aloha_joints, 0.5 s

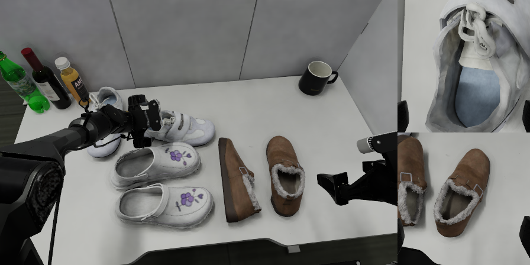R joints 9 43 -42 5 59 -4, 192 -265 257, 58 17 -80, 19 -98 -8, 101. L joints -13 116 -72 -41 15 117, 478 159 83, 53 -30 -79, -84 -5 -54, 101. Camera 26 43 712, 53 -5 -84, -9 -100 0
[-0.222, 2.023, -1.248, -0.724, 0.266, 2.037, 1.00, 0.155, 0.752, -0.736, 0.080, 1.031, -0.072, 1.00]

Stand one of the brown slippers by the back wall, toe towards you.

[-0.136, 1.792, -1.067, -0.719, 0.350, 1.880, 1.00, 0.255, 1.277, -1.003, -0.015, 1.115, 0.237, 1.00]
